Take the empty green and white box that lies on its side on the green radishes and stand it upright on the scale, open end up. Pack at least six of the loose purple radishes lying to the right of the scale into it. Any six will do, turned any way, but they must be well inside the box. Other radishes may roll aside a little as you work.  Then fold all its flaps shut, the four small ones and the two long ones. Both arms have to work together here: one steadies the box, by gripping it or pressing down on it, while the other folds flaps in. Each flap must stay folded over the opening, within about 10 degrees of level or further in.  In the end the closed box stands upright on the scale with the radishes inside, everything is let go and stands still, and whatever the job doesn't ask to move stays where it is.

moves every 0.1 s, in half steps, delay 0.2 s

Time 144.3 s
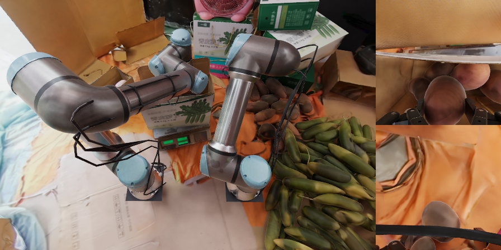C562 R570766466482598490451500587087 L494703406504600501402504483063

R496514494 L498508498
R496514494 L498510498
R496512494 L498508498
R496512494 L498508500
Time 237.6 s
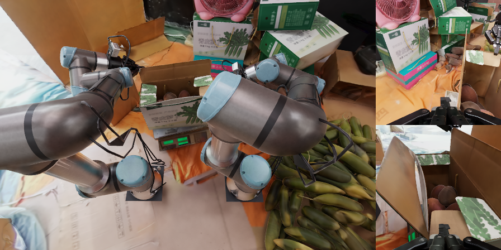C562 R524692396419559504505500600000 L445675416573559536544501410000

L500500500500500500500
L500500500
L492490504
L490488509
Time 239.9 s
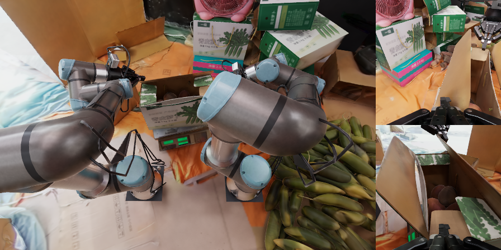C562 R524692396419559504505500600000 L446679404573559536544501410000

L506530506
L504528508
L504528508
L504526508
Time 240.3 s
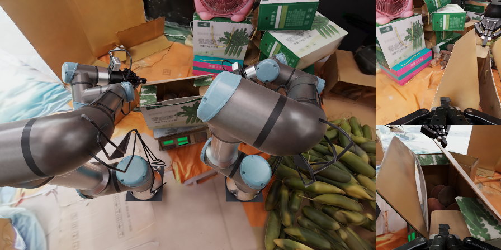C562 R524692396419559504505500600000 L446682404573559536544501410000

L504524506
L504518504
L502518504
L502516502
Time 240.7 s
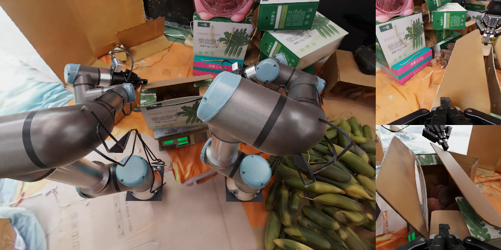C562 R524692396419559504505500600000 L447685406573559536544501410000

L500516502
L500516502
L500516502
L500514502
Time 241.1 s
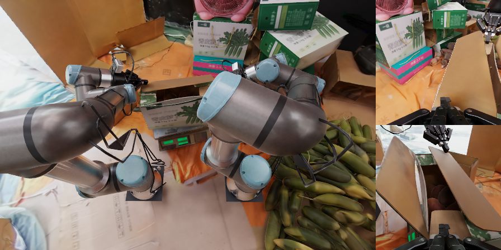C562 R524692396419559504505500600000 L447686406573559536544501410000

L500514502
L500512500
L500512500
L500512500
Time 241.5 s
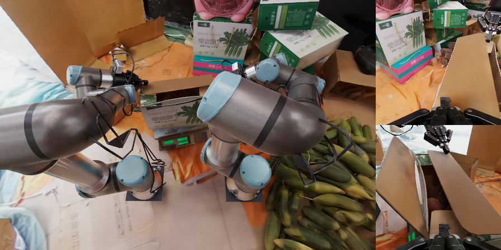C562 R524692396419559504505500600000 L447688407573559536544501410000

L500510500
L500510500
L500510500
L502510498
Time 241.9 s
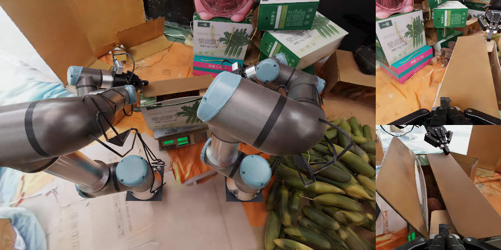C562 R524692396419559504505500600000 L447689407573559536544501410000

L502510498
L502510498
L502512498
L500510498
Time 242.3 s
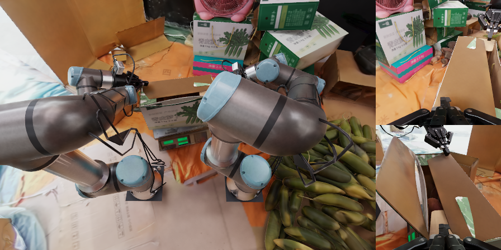C562 R524692396419559504505500600000 L447690407573559536544501410000

L500510496
L500510496
L500510496
L500510496
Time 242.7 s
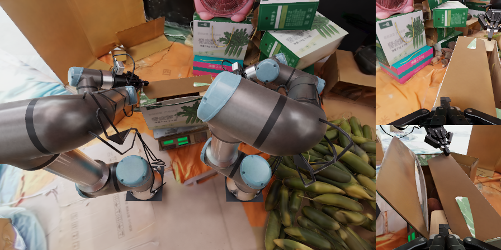C562 R524692396419559504505500600000 L447690407573558536544502410000

L500510496
L500510496
L500510496
L500510496
L500510496
L500510496
R512492501 L500510496
R522484503 L502510496
R532482498 L502510496
R540482494 L502510496
R543484489 L502508496
R545486485 L502506496
R545488483 L500504496
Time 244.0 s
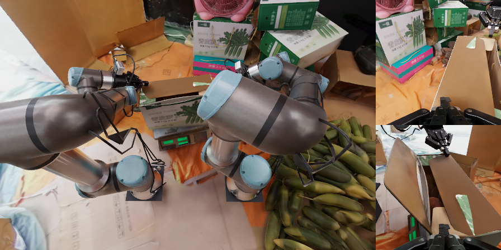C562 R527691396419559503505500600000 L447690407573558536544502410000

R543490484 L500504496
R531494476 L500504496
R520498469 L500504498
R510502461
